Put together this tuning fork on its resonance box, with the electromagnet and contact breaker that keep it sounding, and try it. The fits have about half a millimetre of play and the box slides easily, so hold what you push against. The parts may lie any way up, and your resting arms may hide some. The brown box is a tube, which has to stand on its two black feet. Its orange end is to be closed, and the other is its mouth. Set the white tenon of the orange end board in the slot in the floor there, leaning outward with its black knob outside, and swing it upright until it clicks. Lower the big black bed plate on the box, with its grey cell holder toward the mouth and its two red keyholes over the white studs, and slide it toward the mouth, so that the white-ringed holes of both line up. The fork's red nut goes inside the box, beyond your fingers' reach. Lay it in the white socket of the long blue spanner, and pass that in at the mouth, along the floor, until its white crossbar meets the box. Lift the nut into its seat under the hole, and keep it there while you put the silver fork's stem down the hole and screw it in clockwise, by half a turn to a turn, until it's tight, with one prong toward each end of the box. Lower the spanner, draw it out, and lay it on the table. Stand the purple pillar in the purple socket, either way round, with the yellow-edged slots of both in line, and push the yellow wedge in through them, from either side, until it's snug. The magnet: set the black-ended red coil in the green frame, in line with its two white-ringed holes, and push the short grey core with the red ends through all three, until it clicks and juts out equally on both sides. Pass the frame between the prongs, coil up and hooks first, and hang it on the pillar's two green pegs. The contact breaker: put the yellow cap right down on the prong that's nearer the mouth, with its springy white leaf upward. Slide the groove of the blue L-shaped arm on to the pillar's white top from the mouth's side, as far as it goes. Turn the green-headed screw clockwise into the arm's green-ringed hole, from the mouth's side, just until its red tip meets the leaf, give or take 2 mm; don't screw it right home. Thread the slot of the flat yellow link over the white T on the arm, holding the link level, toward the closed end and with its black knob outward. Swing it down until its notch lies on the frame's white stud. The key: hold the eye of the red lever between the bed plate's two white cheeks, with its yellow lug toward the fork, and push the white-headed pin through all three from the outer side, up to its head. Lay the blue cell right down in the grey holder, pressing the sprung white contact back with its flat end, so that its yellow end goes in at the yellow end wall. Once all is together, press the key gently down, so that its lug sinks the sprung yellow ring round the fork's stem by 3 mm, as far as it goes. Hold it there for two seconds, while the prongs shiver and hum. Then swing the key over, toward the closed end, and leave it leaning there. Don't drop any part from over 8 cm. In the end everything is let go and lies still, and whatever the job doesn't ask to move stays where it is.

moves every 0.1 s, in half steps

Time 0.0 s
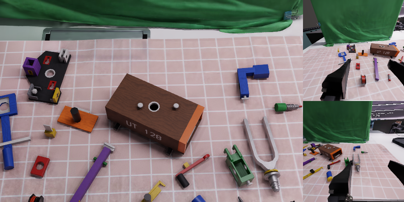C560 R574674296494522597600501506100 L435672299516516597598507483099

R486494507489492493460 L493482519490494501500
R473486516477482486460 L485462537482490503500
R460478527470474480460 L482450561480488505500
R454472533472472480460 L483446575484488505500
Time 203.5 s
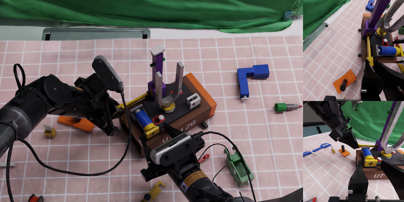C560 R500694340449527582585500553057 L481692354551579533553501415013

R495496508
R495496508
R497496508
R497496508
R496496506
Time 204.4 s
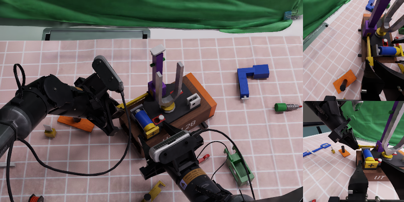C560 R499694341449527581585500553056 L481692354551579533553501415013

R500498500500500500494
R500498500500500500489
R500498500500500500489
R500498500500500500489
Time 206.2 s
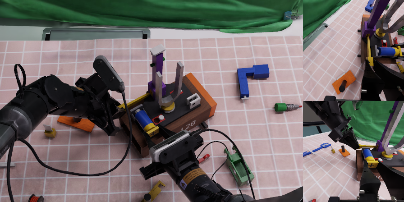C560 R499694341449527581585500553031 L482692353552579533553501415013

L504500502
L504500502
L504500502
L502500504
L502500504
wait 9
L500500500500500500507
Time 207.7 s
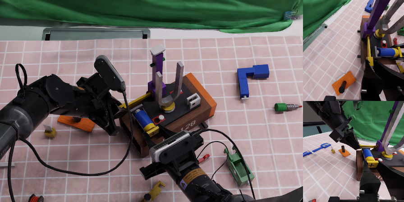C560 R499694341449527581584500554031 L483692354552579533553501415013

hold
L502500502
L504500504
L504500504
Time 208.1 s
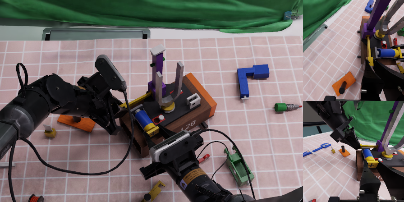C560 R499694341449527581584500554031 L483692354552578533553501415013

L504500504
L504500504
L504502504
hold
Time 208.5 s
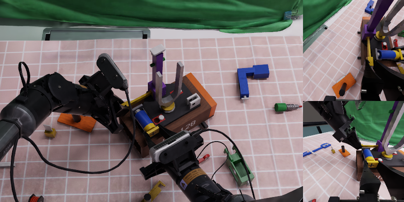C560 R499694341449527581584500553031 L484692355553578533553501415013

hold
hold
hold
hold
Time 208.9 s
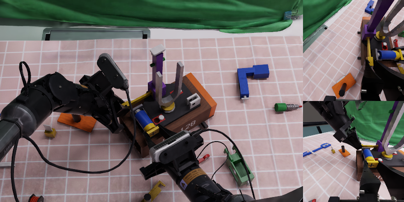C560 R499694341449527581584500553031 L484692355552578533553501415013

hold
L502500500
L504500502
L506500504
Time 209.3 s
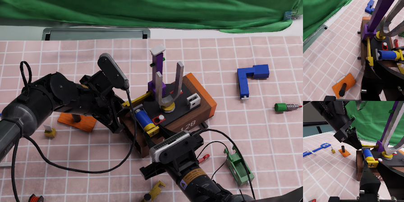C560 R499694341449527581584500553031 L484692355552579533553501415013

L506500504500500498500
L506500504
L506500504
L506498502
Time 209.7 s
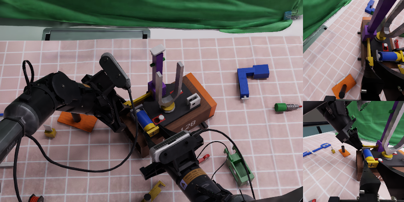C560 R499694341449527581584500553031 L485692355552579533552501415013

L504498502
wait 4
L506498504
L511498507502498498500
L511498507
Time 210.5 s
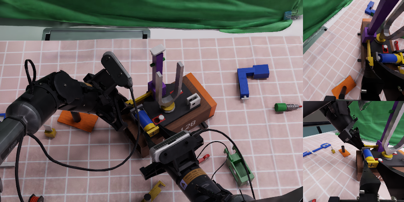C560 R499694341449527581584500553031 L486692356553578534553501415013

L513500507
L515500509
L513500507
L511500507
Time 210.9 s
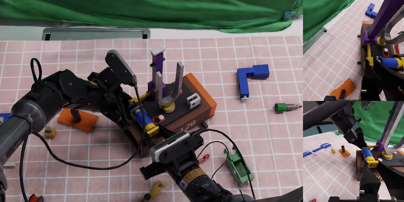C560 R499694341449527581585500553031 L488692357553578534554500416013

L511500509502502500500
L511500507
L511500507
L513500509
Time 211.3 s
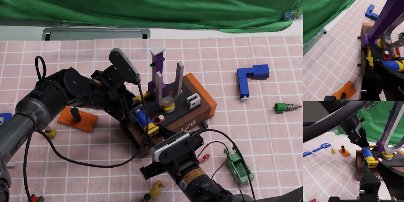C560 R499694341449527581585500553031 L490692359554577534553500415013

L513500507
L511500507502500500500
L511500507
L511500507
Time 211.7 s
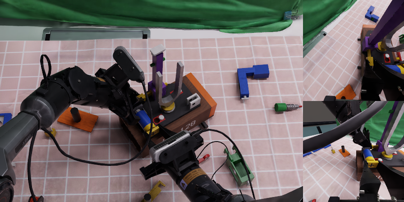C560 R499694341449527581585500553031 L492692360554577535553501415013

L511498507
L508498505
L506500504
L506500504
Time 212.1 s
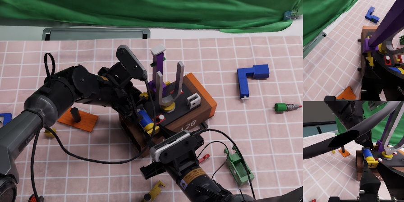C560 R500694341449527581585500553031 L494692361554577535553501415013

L508500505
L508500505
L510500505500500498500
L510500505
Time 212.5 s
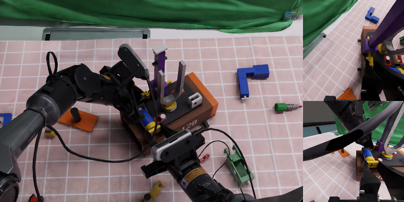C560 R500694342449527582585501553031 L495692362554577535553501415013

R496500498 L508500503
R496500498 L506500504
R496500496 L506500504
R496500496 L506500504
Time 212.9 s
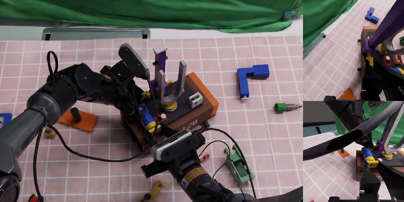C560 R500694342450527582585501552031 L495692362554577534553501415013

R496500498 L506500504
R496500496 L504500502
R496500496 L504500502
R496500498 L504500502
R496500498 L504500502
R496500498 L504500502
R496500498 L504500502
R496500498 L504500502
R496500498 L504500502
L504500502
L504500502
L504500502
L504500502
L504500502
L504500502
R498500498500500498514 L504500502500500500514
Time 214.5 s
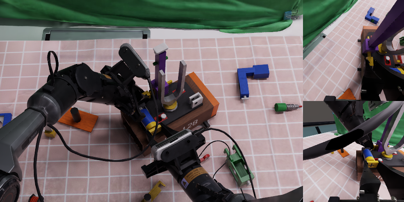C560 R500694341449527582585500552033 L495692362554577535553501415015

R498500498500500498512 L504500502500500500505
R500500500502500500506
R511500507 L499504492
R513500507 L496504494
